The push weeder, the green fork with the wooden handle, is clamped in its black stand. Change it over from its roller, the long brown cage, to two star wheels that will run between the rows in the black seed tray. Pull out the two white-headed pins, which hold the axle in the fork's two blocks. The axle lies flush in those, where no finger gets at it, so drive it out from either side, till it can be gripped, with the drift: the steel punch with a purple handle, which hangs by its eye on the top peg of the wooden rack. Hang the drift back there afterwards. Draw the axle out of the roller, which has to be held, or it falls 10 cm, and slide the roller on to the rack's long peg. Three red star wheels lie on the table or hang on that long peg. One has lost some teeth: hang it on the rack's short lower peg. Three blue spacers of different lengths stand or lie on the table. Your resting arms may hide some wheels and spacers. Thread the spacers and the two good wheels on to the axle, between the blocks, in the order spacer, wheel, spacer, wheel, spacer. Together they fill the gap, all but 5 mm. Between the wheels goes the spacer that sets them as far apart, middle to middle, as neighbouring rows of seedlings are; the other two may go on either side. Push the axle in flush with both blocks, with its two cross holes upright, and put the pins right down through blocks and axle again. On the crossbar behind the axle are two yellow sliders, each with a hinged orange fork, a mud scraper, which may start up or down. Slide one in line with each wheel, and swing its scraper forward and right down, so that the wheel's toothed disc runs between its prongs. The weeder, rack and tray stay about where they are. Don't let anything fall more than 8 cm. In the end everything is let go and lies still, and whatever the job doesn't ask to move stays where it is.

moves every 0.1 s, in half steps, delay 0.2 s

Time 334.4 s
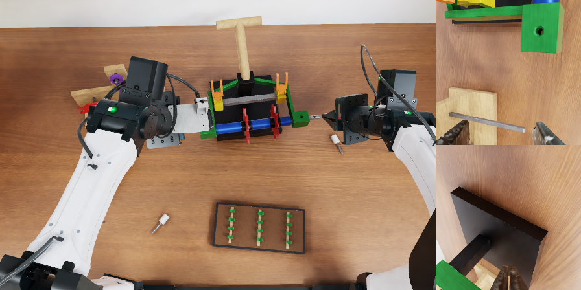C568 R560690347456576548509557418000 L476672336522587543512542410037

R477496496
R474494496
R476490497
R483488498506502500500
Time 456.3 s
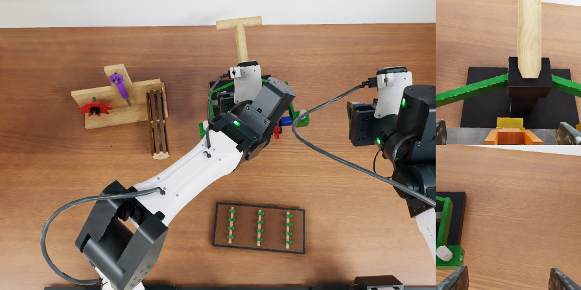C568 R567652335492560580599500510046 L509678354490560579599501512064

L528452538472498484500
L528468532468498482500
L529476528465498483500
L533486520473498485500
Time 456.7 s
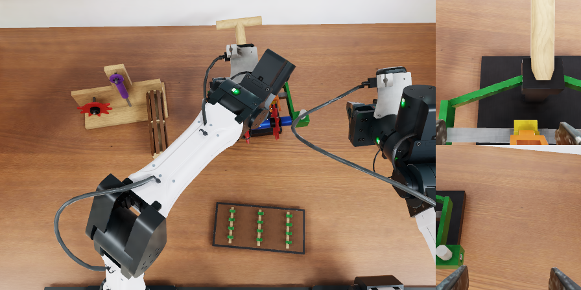C568 R567653335492560579599500510046 L506672357488574566599506511064

L534490516486498485500
L531502504499500492500
L525508498510498495500
L519514493514498499500
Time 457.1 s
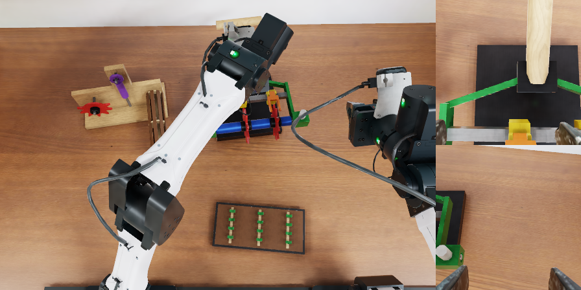C568 R567653335492560579599500510046 L507669360492584554599502511064

L511508478516496503500
L507482480517496502500
L510464482514496502500
L511464488513496501500
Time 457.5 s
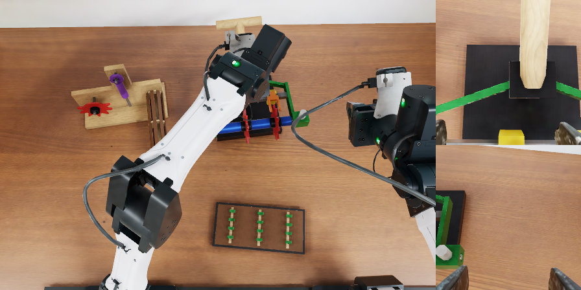C568 R567653335492560579599499510046 L508675361493582557599500511064

L511470491510496501500
L512474489510496501500
L512472489510496501500
L512474489510496501500
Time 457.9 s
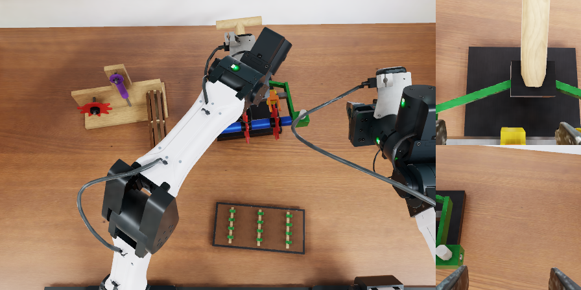C568 R567653335492560579599499510046 L508674360493581558599500511064

L512474489510496501500
L513474488510498501500
L513472488510498501500
L513472488508498499500
L513472488508498499500
L513472488510498501500
L513472488508498499500
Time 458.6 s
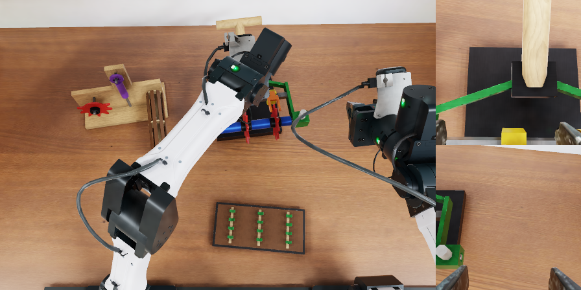C568 R567653335492560579599499510046 L508674360493581558599500511064

L513472488508498499500
L515472489508498499500
L515472489508498499500
L515472489510498501500
L515472489508498499500
L513472488507498501500
L515472489508498499500
L515472489510498501500
L515472489510498501500
L515472489508498499500
L515472489508498499500
L515472489510498501500
L515472489510498501500
L515472489508498499500
L513474488507498501500
L515472489510498501500
L515472489510498501500
L515472489508498499500
L513474488507496501500
L515472489508498499500
L515472489510498501500
L515472489510498501500
L514472491510498501500
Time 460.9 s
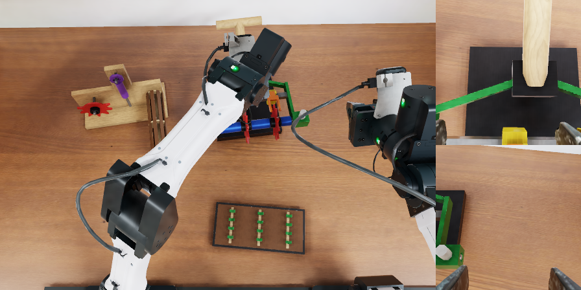C568 R567653335492560579599499510046 L508674360493581558599501511064

L515472489508498499500
L515472489508498499500
L515472489508498499500
L515472489510498501500
L515472489510498501500
L511476491507496501500
L505478494506496500500
L507480495506496500500
L507480495506496500500
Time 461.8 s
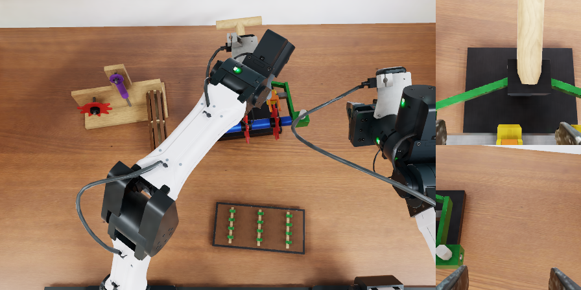C568 R567653335492560579599499510046 L509673359493580559599501511064

L507480495506496500500
L507480495506496500500
L507480498507496501500
L507478498508496499500
L508478497508498499500
L508480497506498500500
L507480495506498500500
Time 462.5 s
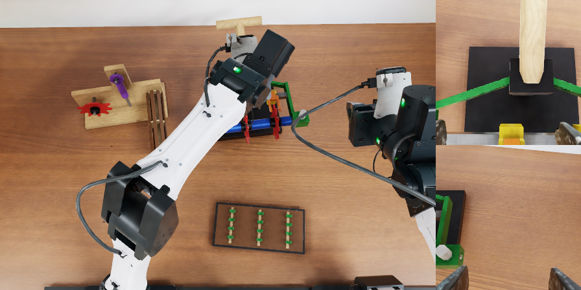C568 R567653335492560579599499510046 L509673359493580559599501511064

L507480495506498500500
L507480495506498500500
L507480495506498500500
L507480495506498500500
L507472495507498498500
L504464495508498497500
L501468498508498497500
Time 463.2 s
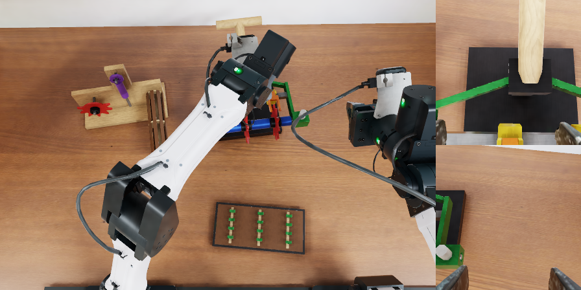C568 R567653335492560579599499510046 L509673359492580560599501511064

L502476501505498497500
L502486501504498498493
L503492503503498500493
L503492503503500500486
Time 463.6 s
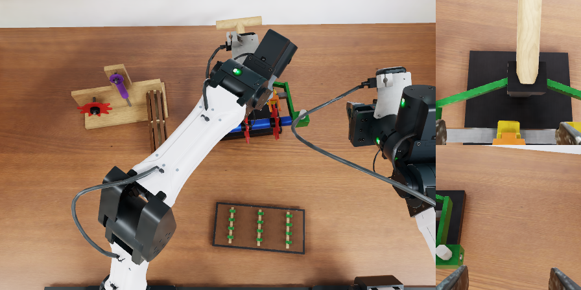C568 R567653335492560579599499510046 L509670358493578562599500512062

L503492503503500500486
L503492503501500498486
L505492504501500498486
L505492504503500500486
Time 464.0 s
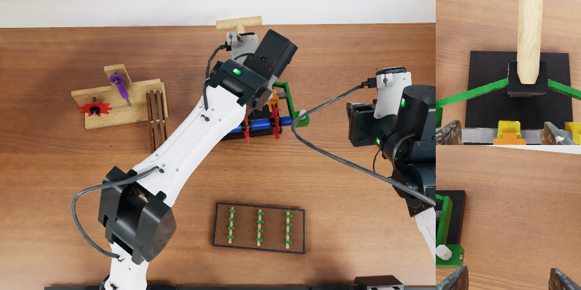C568 R567653335492560579599499510046 L509670358493578562599500512044

L505492504504500498486
L505492504504500498486
L505492504501500498486
L503494503501500498491
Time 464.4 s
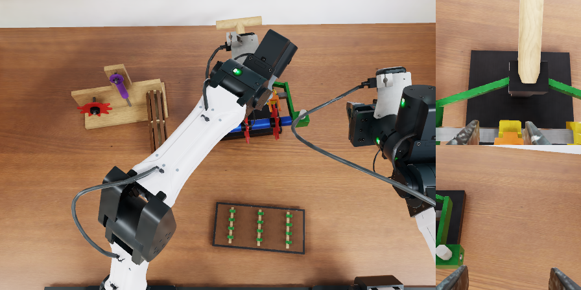C568 R567653335492560579599499510046 L509670358492578562599500512022

L505492504
L505492504
L505492504
L505492504
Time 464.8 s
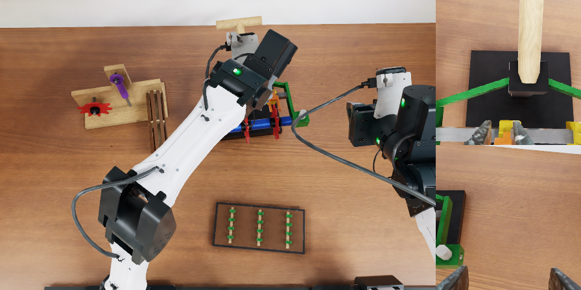C568 R567653335492560579599499510046 L509670358492578562599500512011

L510502495
L515512486500500500500
L514526478
L508538470
L501546472
L498544475
L496534483
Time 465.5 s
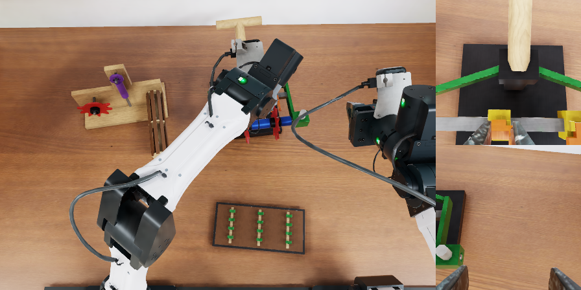C568 R567653335492560579599499510046 L512673355494578562599499511011

L493534486
L492534491
L492536491
L492532491496498505500
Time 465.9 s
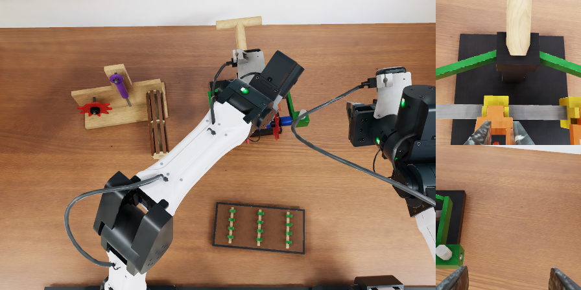C568 R567653335492560579599499510046 L512675353494578563599498511011

L491532492496498505500
L491532495
L490532496498498506500
L490530496498498506500
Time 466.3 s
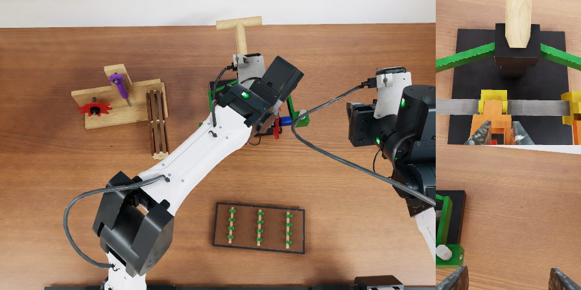C568 R567653335492560579599499510046 L513678352495578563599498511011

L490530496498498506500
L488528495498498506500
L487524497498498506500
L487522497498498506500
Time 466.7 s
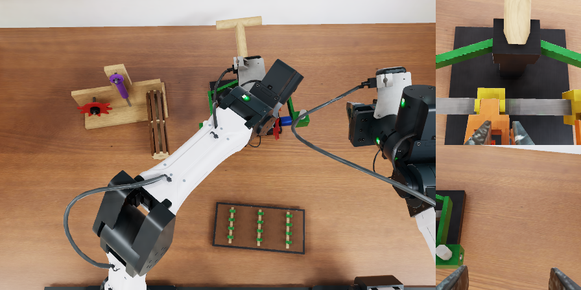C568 R567653335492560579599499510046 L513679352495578563599498511011

L487522497498498506500
L487522497498498506500
L487520497498498506500
L487520497496498507500
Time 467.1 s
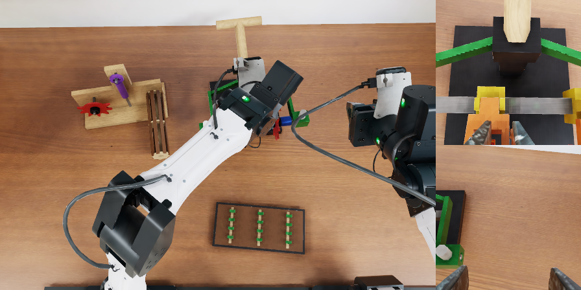C568 R567653335492560579599499510046 L513680352495578563599498511011

L487522497495498506500
L489520498498498506500
L489520498498498506500
L489520498498498506500
L489520498496498507500
L487522497495498506500
L490524496496498505500
L494526495498498506500
L495530493498498506500
L495532493495498506500
L495532493496498505500
L495532493496498505500
L495532493496500505500
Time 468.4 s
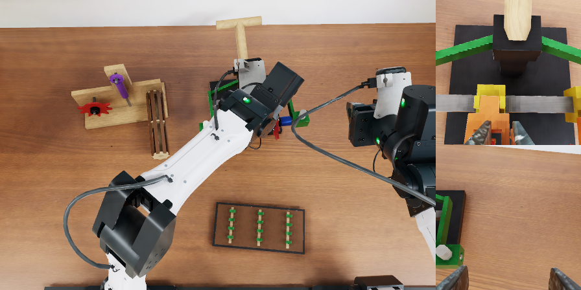C568 R567653335492560579599499510046 L513680352494577563599498511011

L495528496496500505500
L494526498496500505500
L494524498496500505500
L494524498496500505500
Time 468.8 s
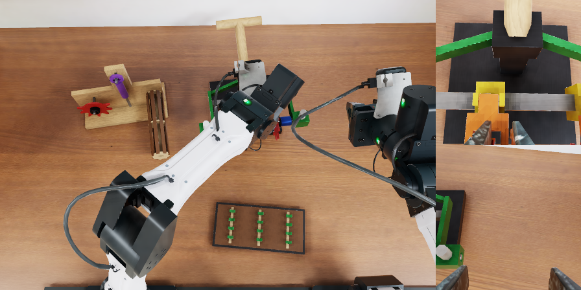C568 R567653335492560579599499510046 L513681351494577563599498512011

L494524498496500505500
L494524498496500505500
L494524498496500505500
L493524496496500505500
L494522495495500503500
L495522493495500503500
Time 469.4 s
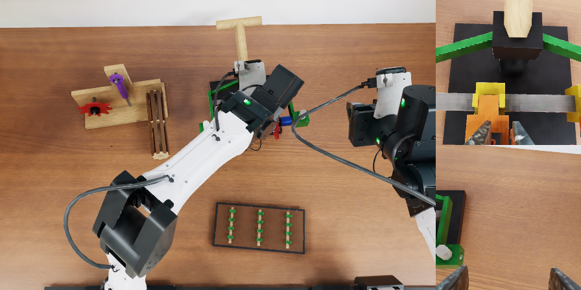C568 R567653335492560579599499510046 L513681351494577564599498512011

L497522495495500503500
L495522493495500503500
L494522495495500503500
L494522495493500505500
L495522493493500505500
L497520495495500503500
L495520496495500503500
L495522496493500505500
L508488507503500497500
L520454517511502491500
L520428520513502488500
L521402521515502486500
L512394511512500489500
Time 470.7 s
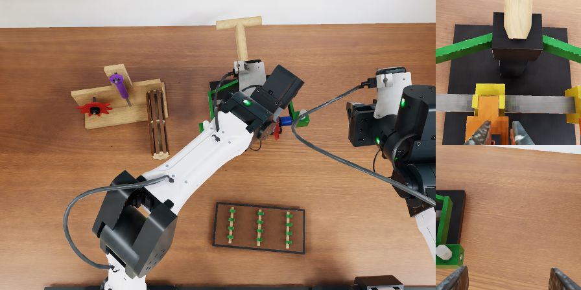C568 R567653335492560579599499510046 L514680352495576564599497512011

L502396501509500492500
L491416486506500502536
L484432473502498513536
L478432462501500508526
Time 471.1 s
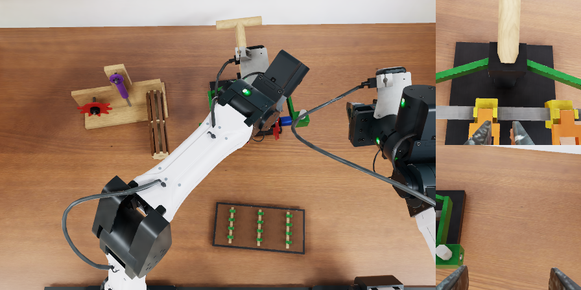C568 R567653335492560579599499510046 L514670352495575566599496512020

L477424459500500500510
L475424459501500493505
L480428462504498490500
L483444464502498489500
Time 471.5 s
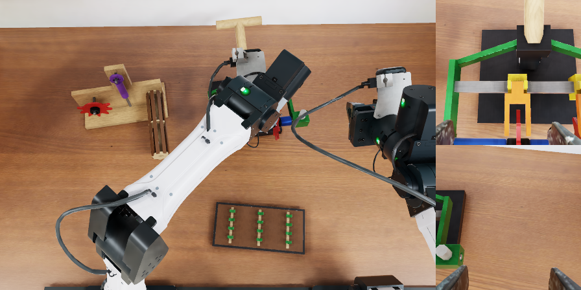C568 R567653335492560579599499510046 L508663344488578561599506511055

L494464476501500490500
L498478475499502492500
L498488472495502493500
L498494469494502495500
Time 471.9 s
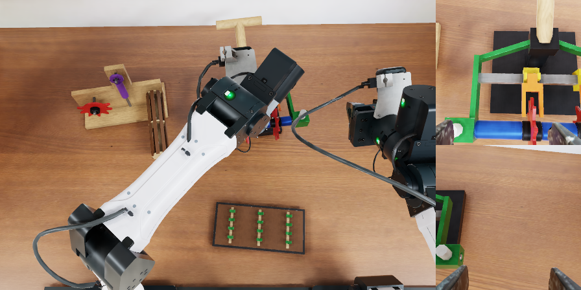C568 R567653335492560579599499510046 L505657341490578562599503513055

L498494472495502493500
L500496473495502493500
L501496477495502493500
L501496477494502495500
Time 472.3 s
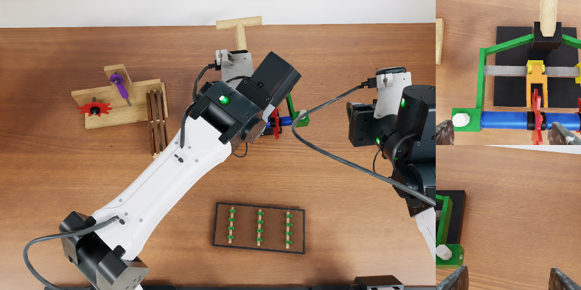C568 R567653335492560579599499510046 L503656338490578561599503513055

L501500474494502495500
L503500479494502495500
L504498483497502495500
L506496487
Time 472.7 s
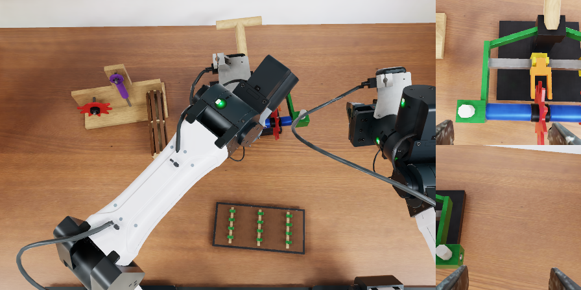C568 R567653335492560579599499510046 L502656335490579560599503513055

L506498490
L506498490
L505498491
L505498491
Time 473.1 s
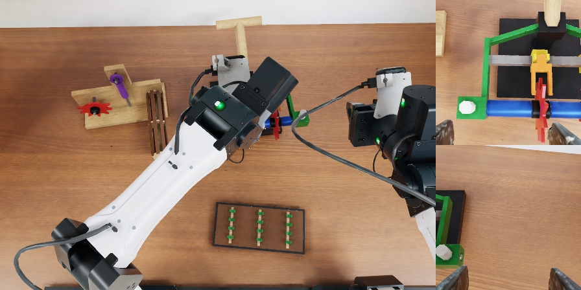C568 R567653335492560579599499510046 L502656335491580560599502512055

L505496491
L507496492
L507496492
L507496492
L507496492
L507496492
L507496492
L505496494
L501498496
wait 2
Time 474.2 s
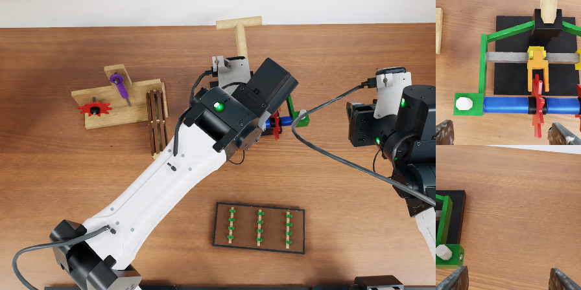C568 R567653335492560579599499510046 L503656334492580559599501512055

hold
hold
hold
hold
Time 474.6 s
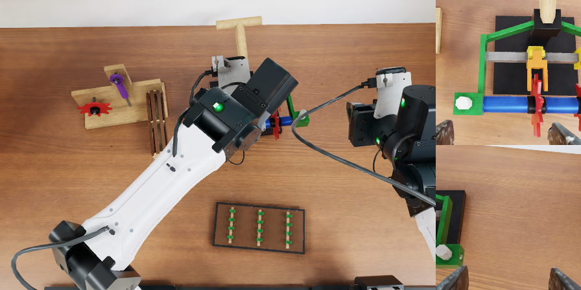C568 R567653335492560579599499510046 L503655334493580559599500512055

hold
hold
hold
hold
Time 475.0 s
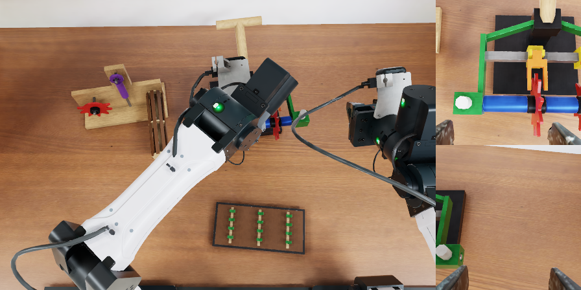C568 R567653335492560579599499510046 L503655334493580559599500512055

hold
hold
hold
hold
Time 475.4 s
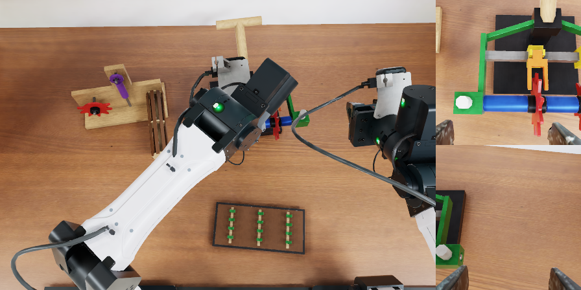C568 R567653335492560579599499510046 L503655333493580559599500512055

done
